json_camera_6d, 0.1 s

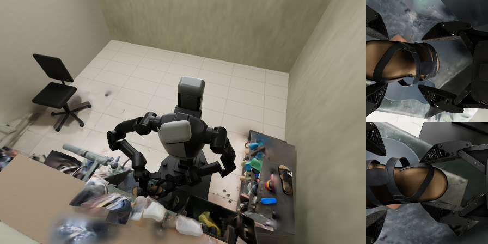R -269 515 1389, 5 69 72, 11 72 -69, 92. L -206 527 1410, -85 41 32, -13 -75 65, 73. Camera 1533, 0 -59 -81
{"right": {"position": [-0.269, 0.515, 1.389], "rotation": [0.993, -0.113, 0.035, 0.106, 0.717, -0.689], "gripper": 0.092}, "left": {"position": [-0.206, 0.527, 1.410], "rotation": [-0.506, -0.513, -0.694, -0.126, -0.751, 0.648], "gripper": 0.073}}

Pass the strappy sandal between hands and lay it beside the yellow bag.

{"right": {"position": [-0.269, 0.506, 1.378], "rotation": [0.993, -0.115, 0.035, 0.107, 0.715, -0.690], "gripper": 0.092}, "left": {"position": [-0.206, 0.527, 1.409], "rotation": [-0.506, -0.513, -0.694, -0.126, -0.751, 0.648], "gripper": 0.047}}
